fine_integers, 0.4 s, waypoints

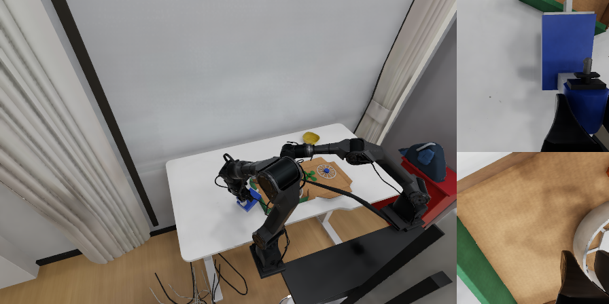R 295 96 58, -1 1 -100, -36 -93 0, 23. L 221 320 154, 13 -27 -95, -88 -48 2, 34. Camera -323 530 961, 70 -20 -69, -28 -96 -1
29517,9621,5847,-30818,5775,120,2346,22129,32007,15433,25359,-15021,3812,3370

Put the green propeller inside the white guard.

31386,828,8066,-31015,5813,321,3152,22196,32033,15450,25217,-15039,3736,2009
